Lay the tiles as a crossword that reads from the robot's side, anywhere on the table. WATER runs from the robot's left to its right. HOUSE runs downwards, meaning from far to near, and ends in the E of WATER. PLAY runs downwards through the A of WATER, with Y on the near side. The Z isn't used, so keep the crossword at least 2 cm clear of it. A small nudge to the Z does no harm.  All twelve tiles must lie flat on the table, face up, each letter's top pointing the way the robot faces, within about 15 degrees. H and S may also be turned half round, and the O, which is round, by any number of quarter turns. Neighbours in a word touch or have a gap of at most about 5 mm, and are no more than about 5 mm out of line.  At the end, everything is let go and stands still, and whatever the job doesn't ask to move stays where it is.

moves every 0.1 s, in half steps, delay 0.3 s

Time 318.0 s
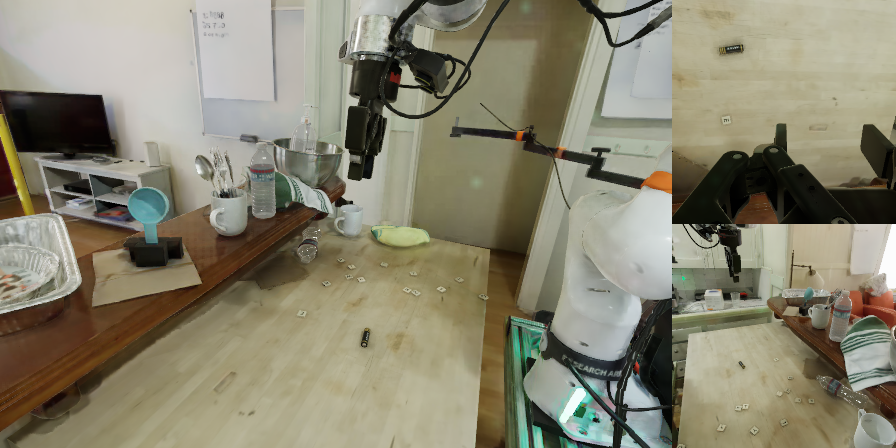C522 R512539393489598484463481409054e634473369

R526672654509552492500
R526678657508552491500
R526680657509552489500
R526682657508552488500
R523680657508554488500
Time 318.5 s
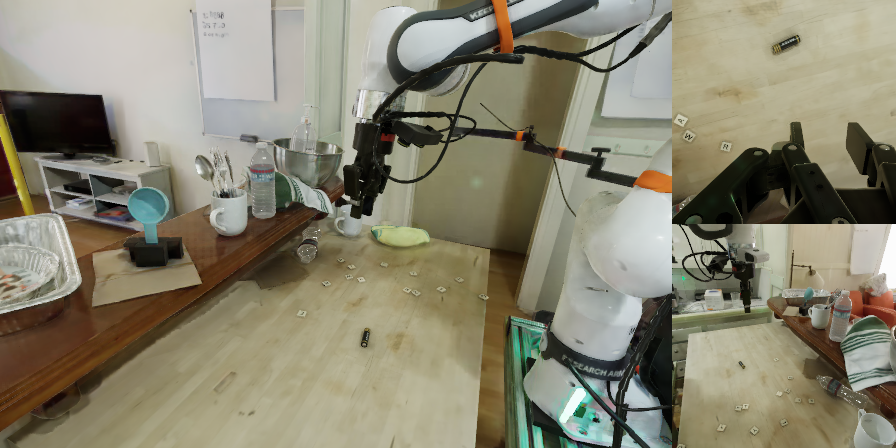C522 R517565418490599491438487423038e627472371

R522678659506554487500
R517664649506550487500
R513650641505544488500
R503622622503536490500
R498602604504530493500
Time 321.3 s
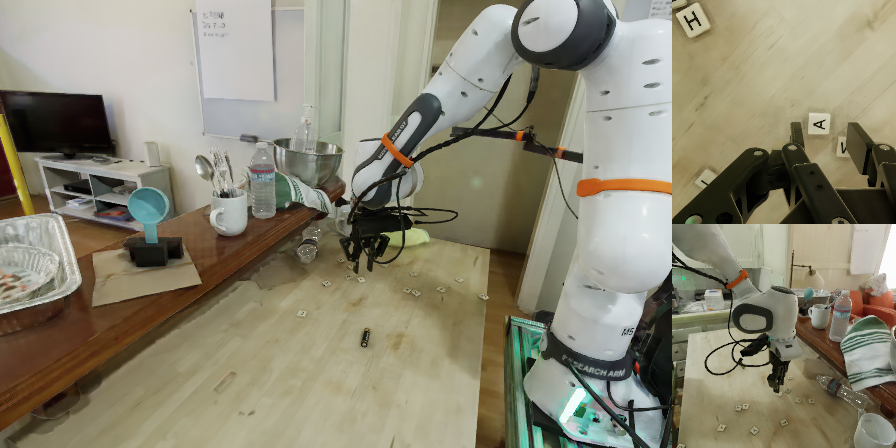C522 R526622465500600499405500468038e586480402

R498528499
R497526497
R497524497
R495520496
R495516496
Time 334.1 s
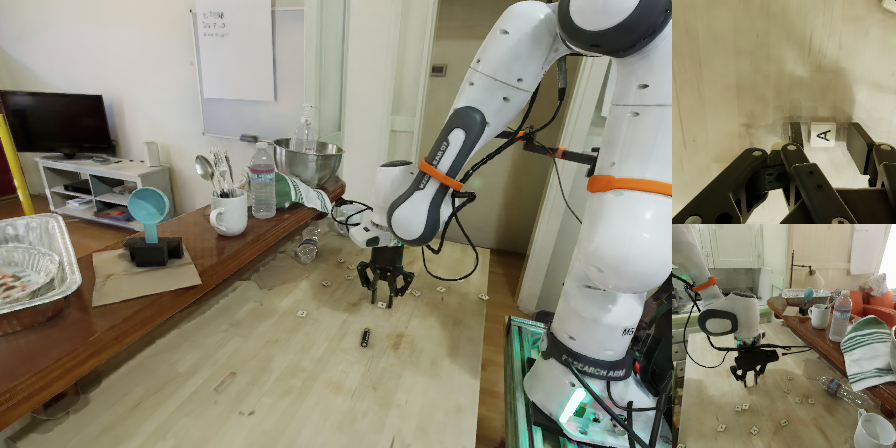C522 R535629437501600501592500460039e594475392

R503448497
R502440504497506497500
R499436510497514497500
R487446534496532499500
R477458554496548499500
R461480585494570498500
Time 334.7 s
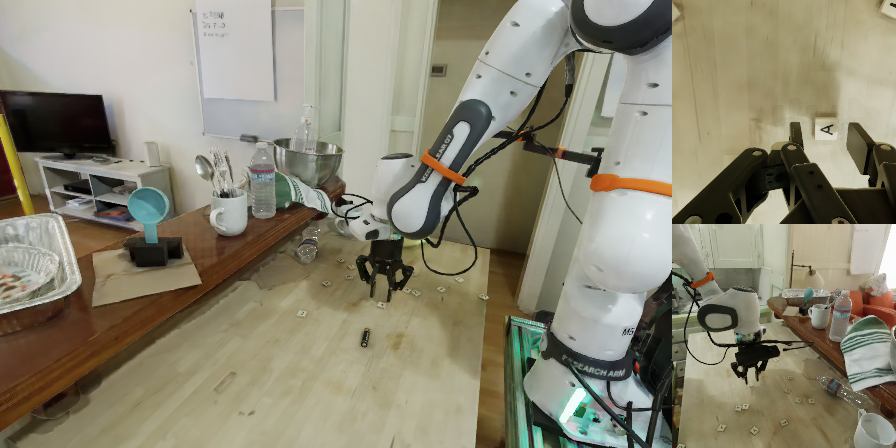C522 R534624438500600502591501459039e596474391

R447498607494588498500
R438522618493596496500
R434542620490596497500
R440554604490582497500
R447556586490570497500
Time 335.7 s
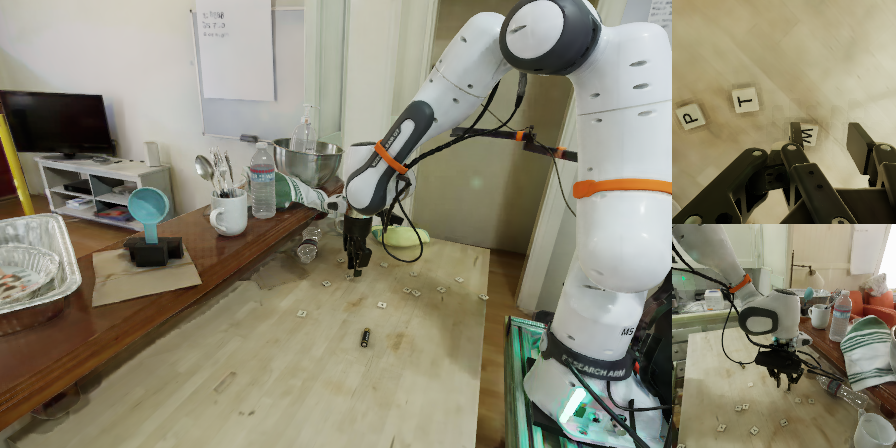C522 R519625468500600503533503406039e583482404

R498494496493504499500
R500494494493504499500
R501494493491504498500
R501494496494502498500
R500496497
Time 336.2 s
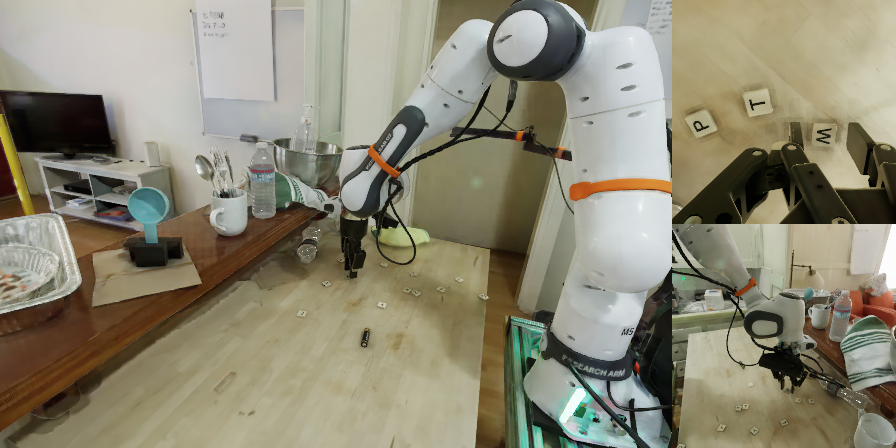C522 R517627470500600503528502404039e580484406

hold
hold
hold
hold
hold
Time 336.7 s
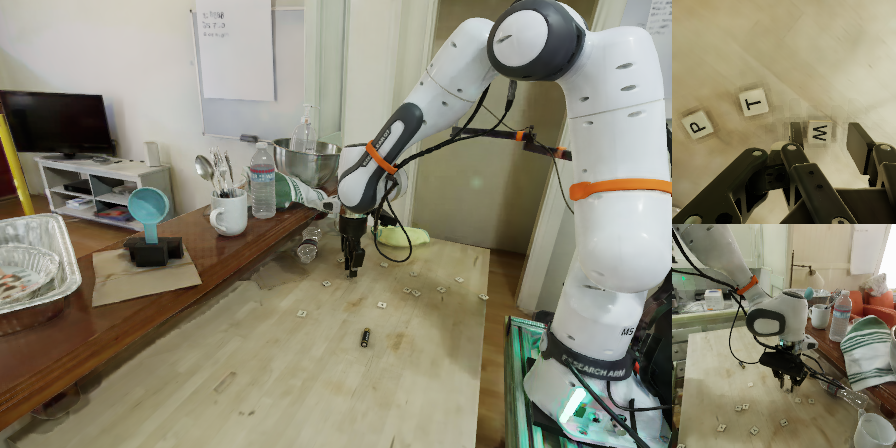C522 R517626469501600500526500403039e580484406

R499508502
R499514504
R499518504
R499518504
R496516505
R495514506
R495510506
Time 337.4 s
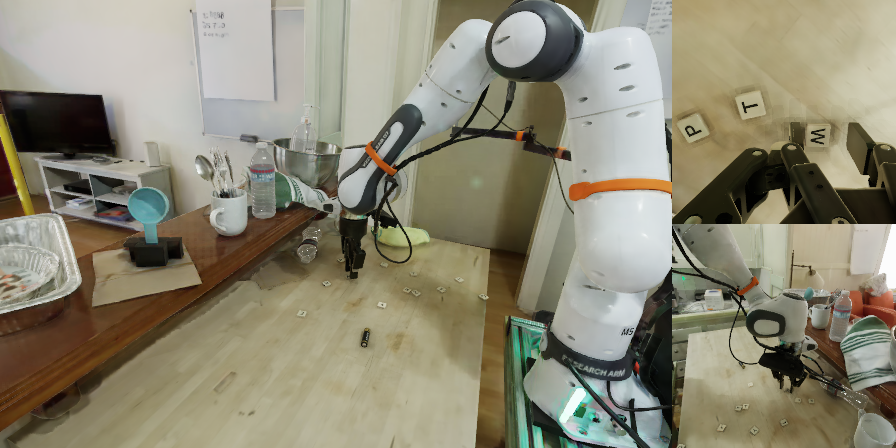C522 R518627469502600499526499404039e580484407

R493506508
R493504508
R493504508
R493504508
R495504506
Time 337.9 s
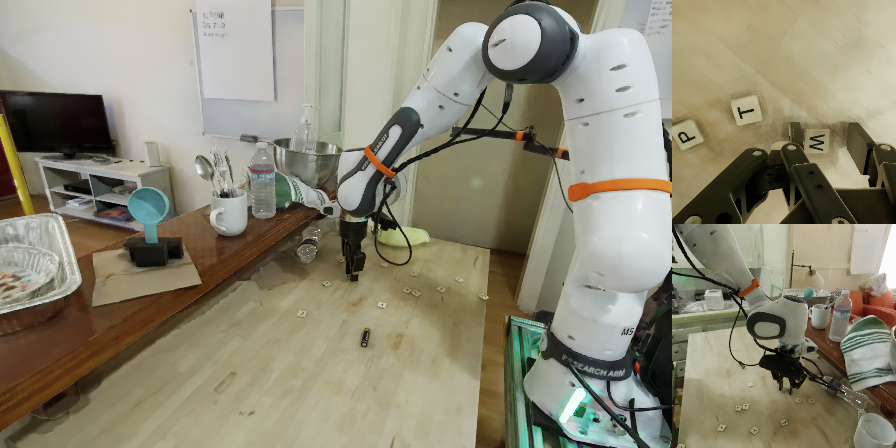C522 R518629469502600498526498404039e579485407

R496504505
R497502503
hold
hold
hold
hold
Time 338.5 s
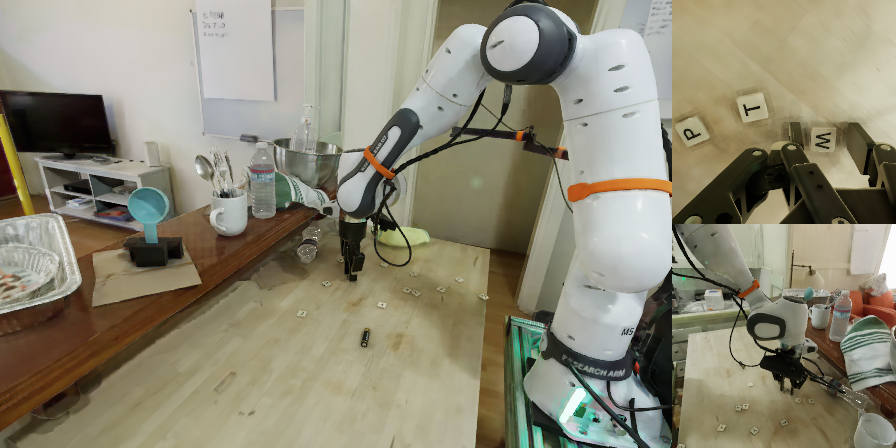C522 R517629470501600500527499404039e579486408

R501500498500500500461
R501500498500500500461
R501500498500500500465
R501500498500500500474
R501500498500500500483
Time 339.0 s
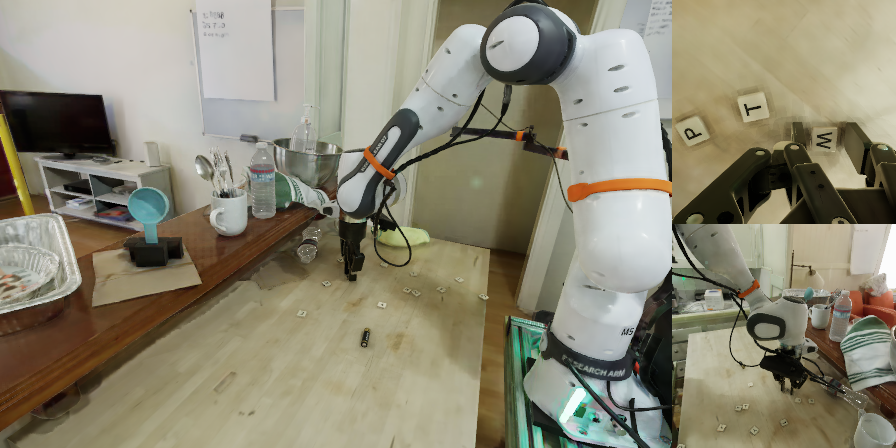C522 R517629470501600500527499404031e578486408

R501500498500500500484
R501492498500500500484
R501486498
R501464498
R501444498
R505430491500512500490
R511424481498522499490
R523438461497548497490
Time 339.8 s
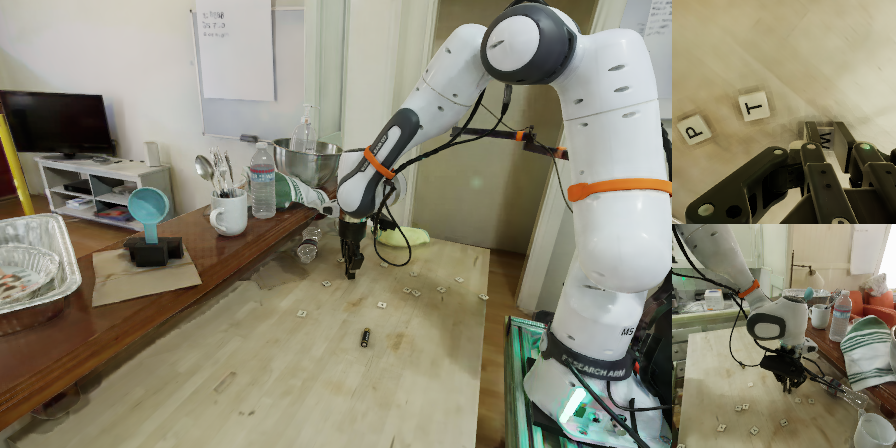C522 R517628470500600500527500404017e579485407

R530454444495568496490
R538472422495596496490
R543482407495616496490
R546486400495632496490
R548486399498638499490
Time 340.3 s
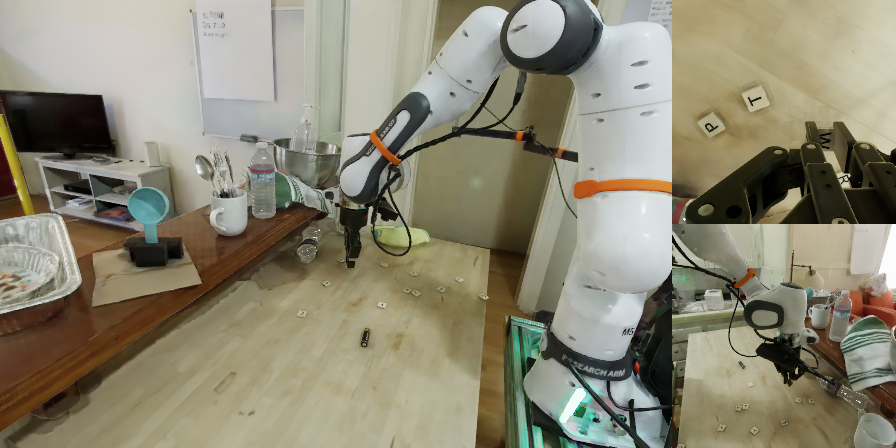C522 R517619469499600501505501400017e584481403

R546486400500642500490
R548486401500644500490
R548490401500646500490
R548492407503640500490
R539492430503604500490
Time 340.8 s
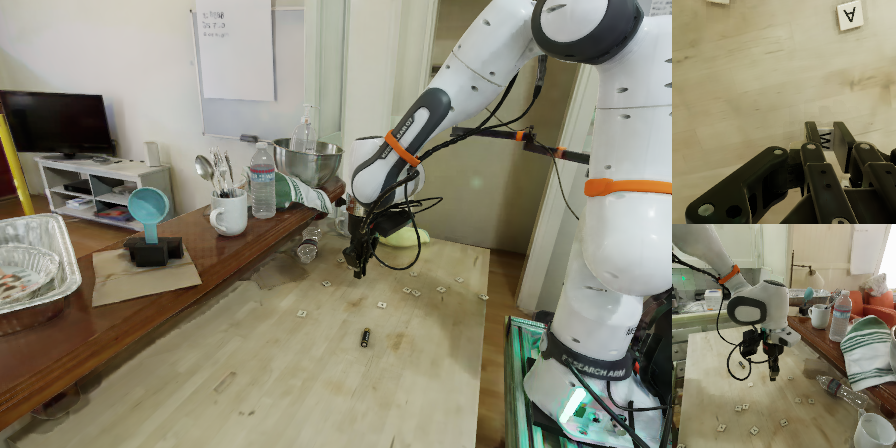C522 R523619453500600499431499427017e589477396

R538504435504598498490
R536516436503600497490
R534528439503594497490
R530536444503582497490
R522528456503558497490
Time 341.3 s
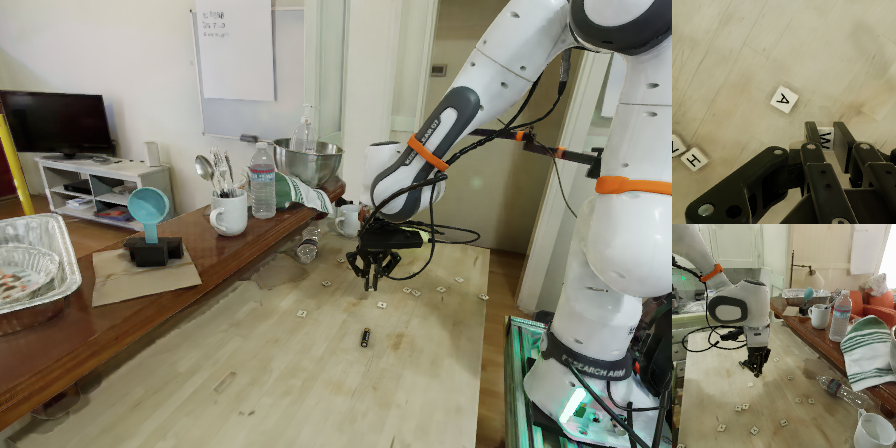C522 R529620439499600498400499495017e596474390

R516522469503540497490
R510512482503524497490
R506508490503514497490
R504504493501508498490
R504504493
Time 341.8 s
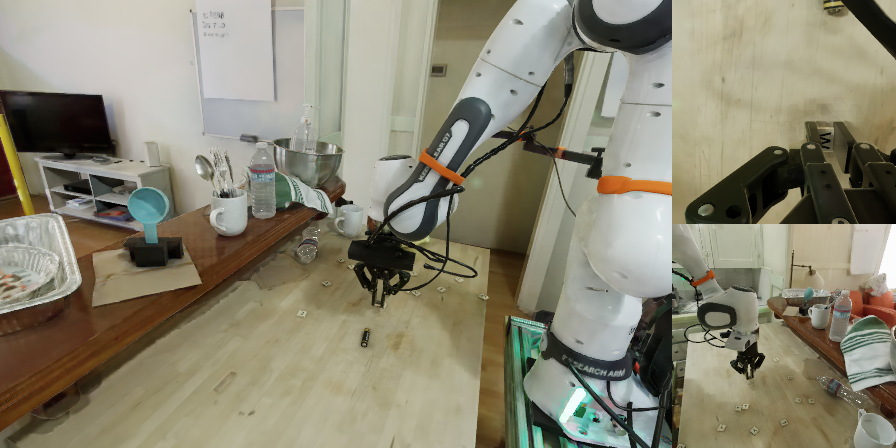C522 R533625431499600498406500535017e596473389

R504504493
R504504493
R502504491
R501502496
hold
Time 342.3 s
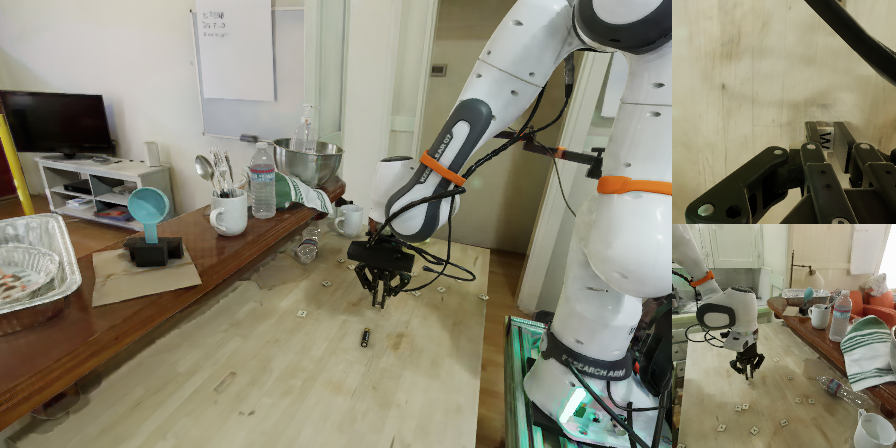C522 R533626431499600499408499538017e596473389

hold
hold
hold
R499506502
R499512502
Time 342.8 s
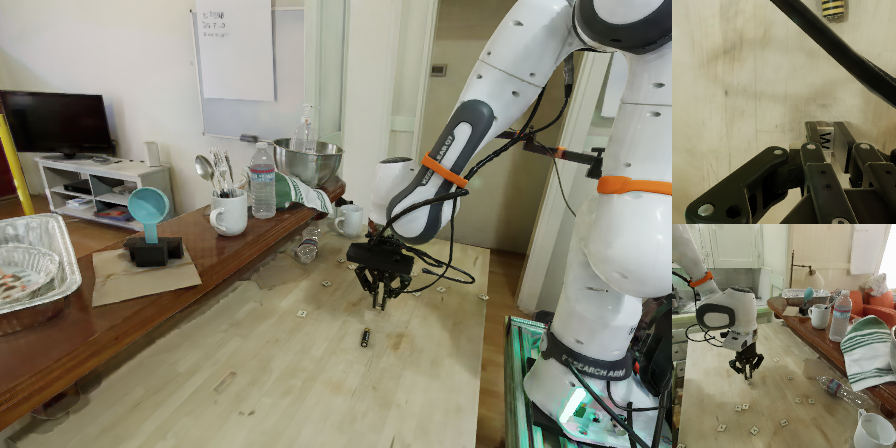C522 R533626430499600499408500540017e596473389

R499516502
R500518500
R502514501
R500510503
R499506504
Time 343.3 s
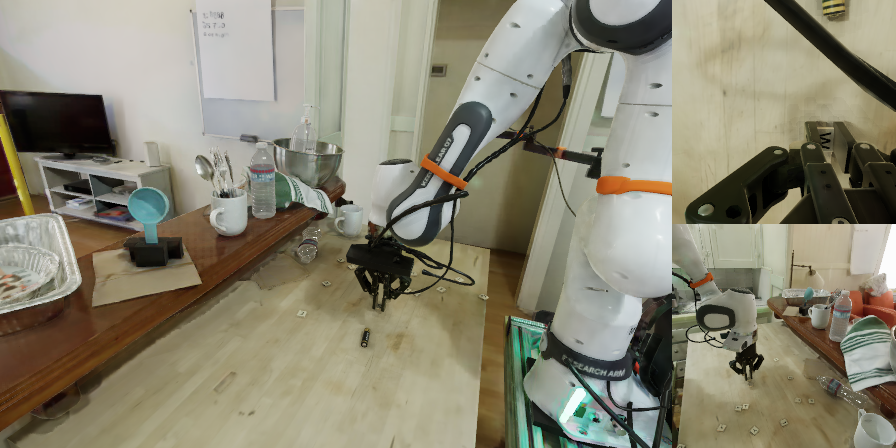C522 R533627430499600499408500540017e595474389

R500504506
R500502506
R499500504
R499500504
R499500504
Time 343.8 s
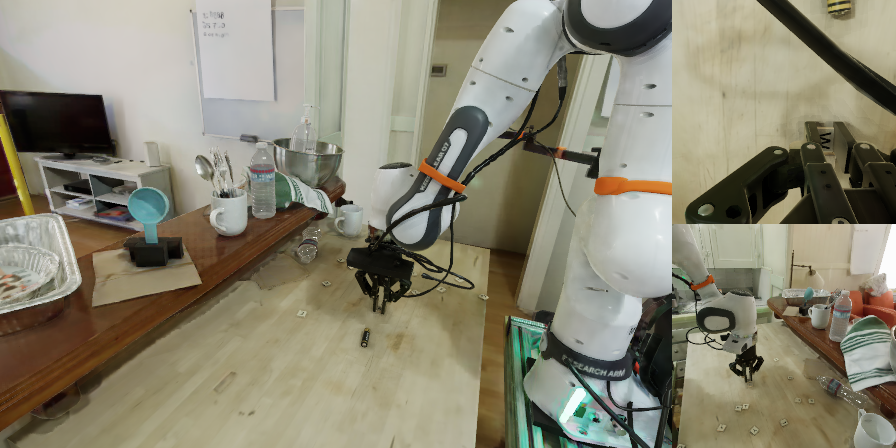C522 R534629430500600500408500540017e594474390

R499500504
R499500504
R499500504
hold
hold
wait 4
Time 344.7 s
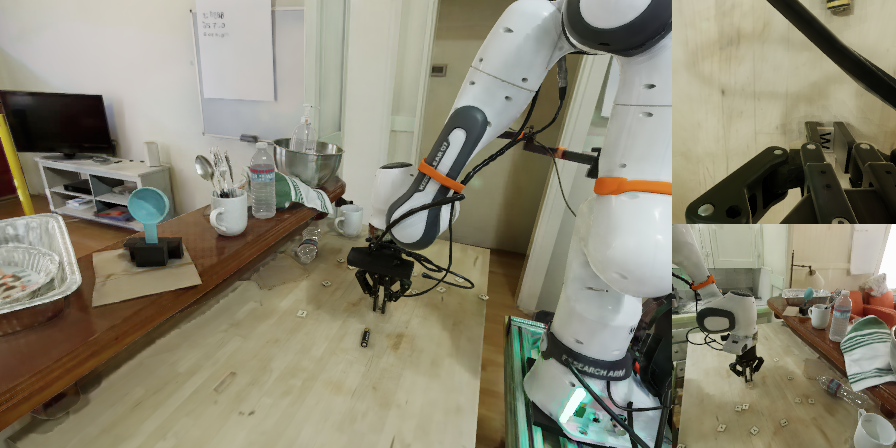C522 R534629431499600499408500540017e593474390

hold
hold
hold
R500500500501500498522
R500498500501500498522
R500496500501500498522
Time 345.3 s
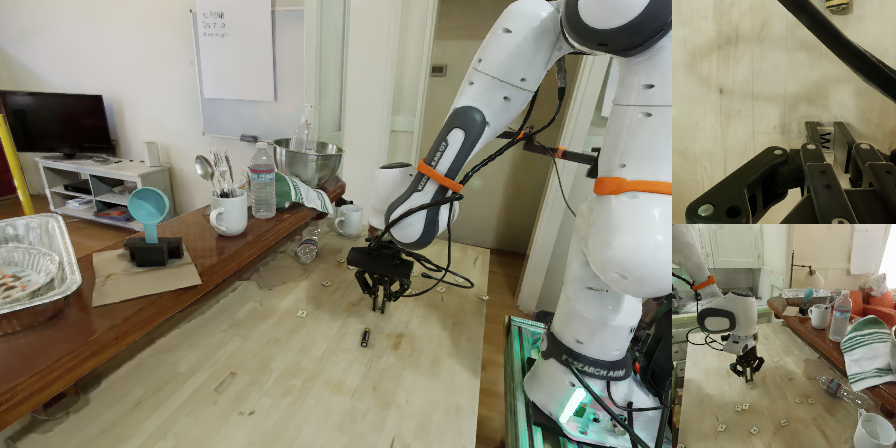C522 R534629431499600499408500540017e593474390

R501496498501500498513
R501492498
R501488498
R501482498
R503476497
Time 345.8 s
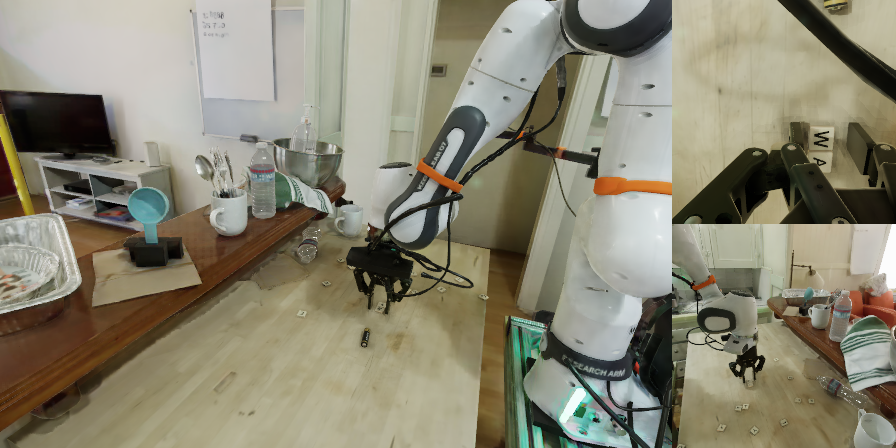C522 R533629431499600499408500540039e593474390

R505458497
R507440495
R505428507500504497500
R506420518501510498500
R501434548501522498500
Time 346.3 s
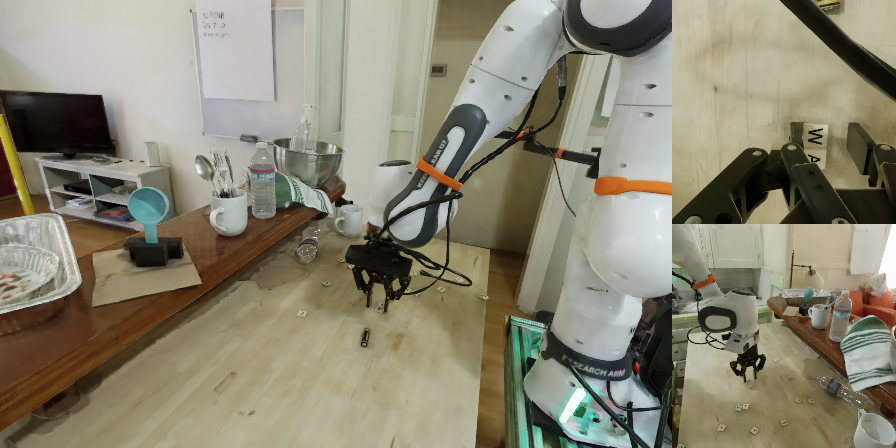C522 R532627432499600499408499539039e594474390

R497450571501530496500
R490470607501542496500
R481486632500550494500
R470506654498558493500
R461522667497564492500
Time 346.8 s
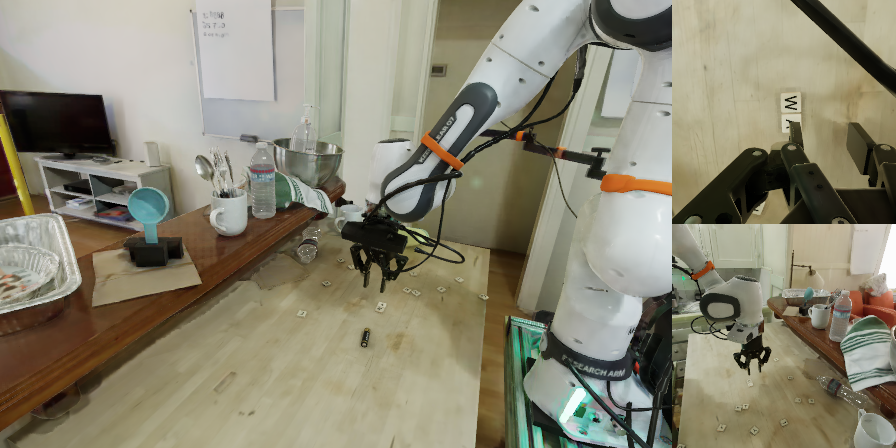C522 R530617439497600500412497547039e600473388

R457542661497562492500
R456558652495560493500
R460564624495550493500
R466564600495542493500
R474550567497530495500
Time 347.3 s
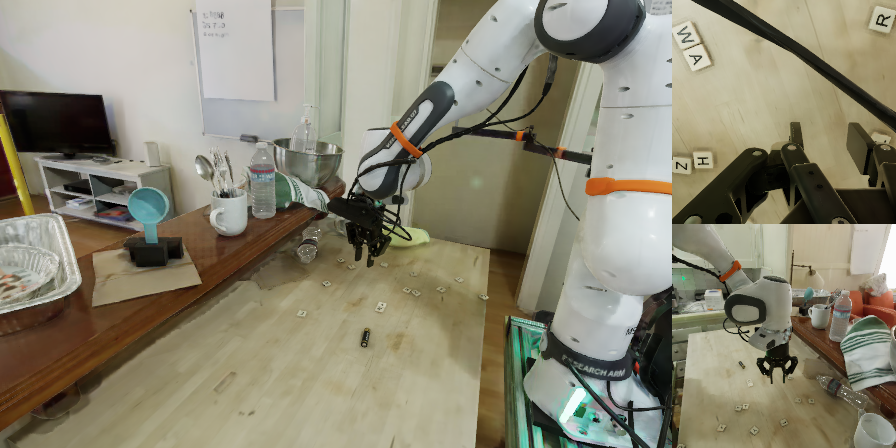C522 R525616466497600501432497573039e590477398

R480534541497522495500
R487514521497516497500
R493500508497512497500
R497492500497508497500
R500490497497508497500
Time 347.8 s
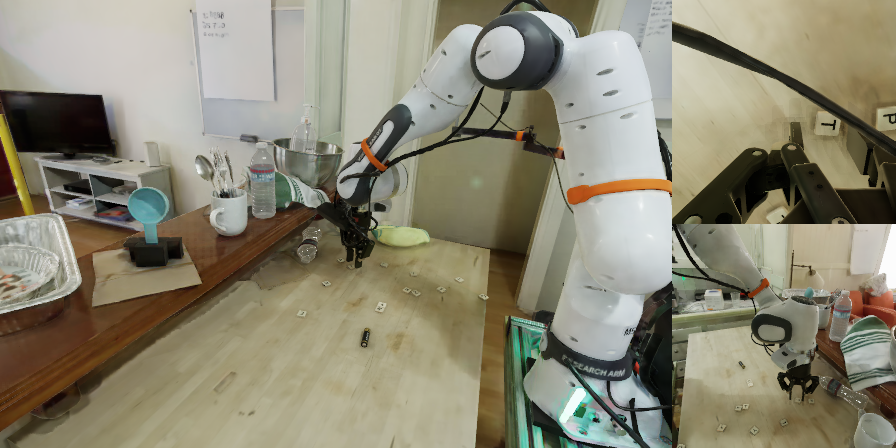C522 R521627483499600501447498585039e577487408

R501490496497508497500
R501492496497508497500
R501492496497506497500
R501494496
R501496496
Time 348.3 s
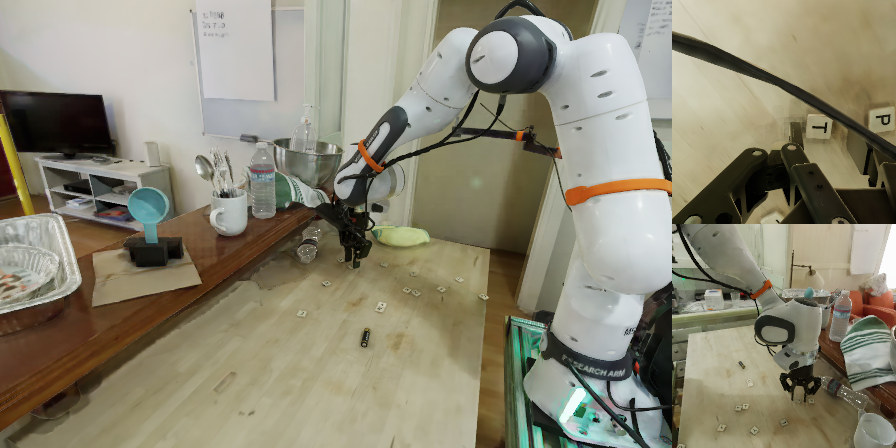C522 R520627484499600501449499586039e575488409

R500496497
hold
hold
hold
hold
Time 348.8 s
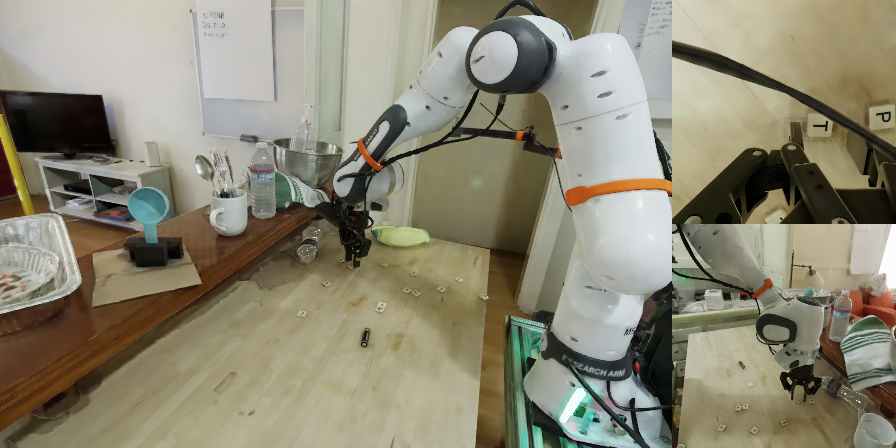C522 R520626483500600500451500587039e575488409

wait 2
R502504501
R500512503
R502516501
R502518501
R502520501
R502522501
R502522501
R500520503
R499518502
R497516503
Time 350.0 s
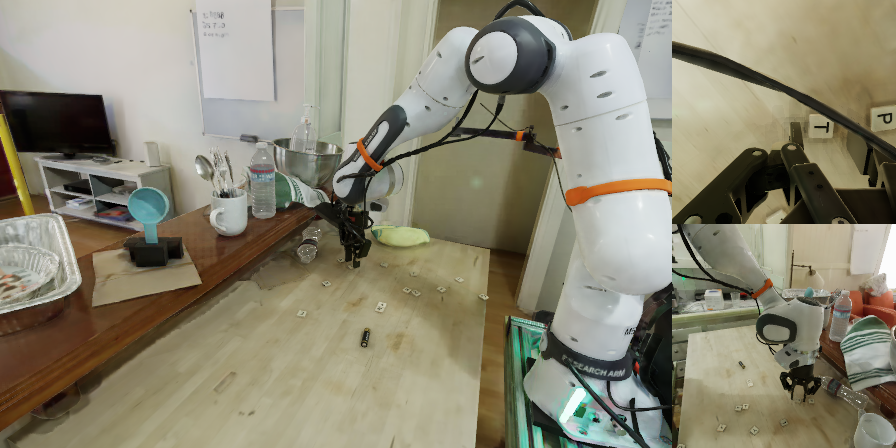C522 R520627483500600500451501587039e575488409

R497514503
R497514503
R497514503
R496510505
R495506506
R493502505
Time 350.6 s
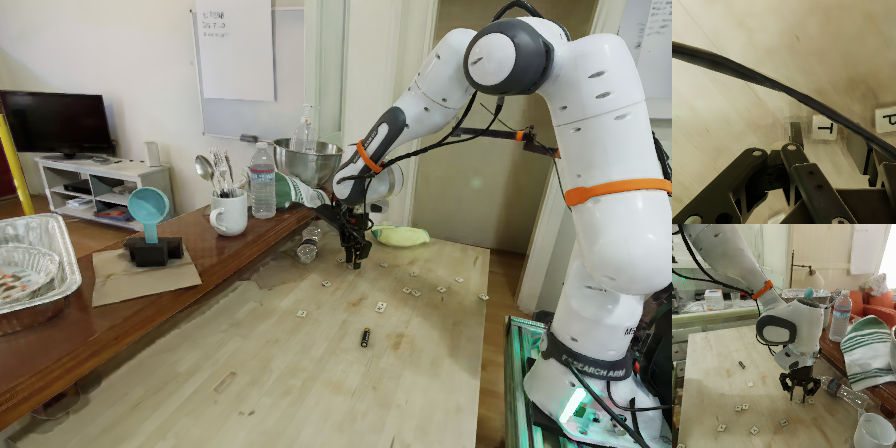C522 R521628483501600499451501587039e575489409

R495500503
R496498502
hold
hold
hold
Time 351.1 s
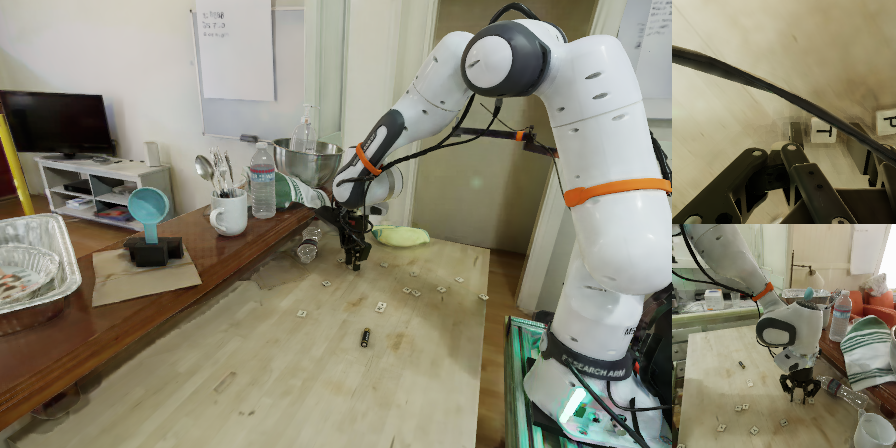C522 R520629483500600500452500587039e574489410

hold
R502500501500498500462
R500500500500500500462
R501500498500500500465
R501500498500500500474
